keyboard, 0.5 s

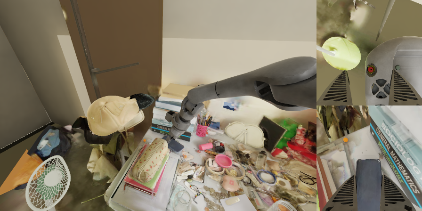R 73 603 575, -24 94 24, 72 1 69, 72. L -228 901 114, -1 98 18, 100 0 1, 119. Base. Camera 645, 0 51 86, 100 0 0

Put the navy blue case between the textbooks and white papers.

R> a13 f8 w15 i2 q14 j1 x6 L> x1
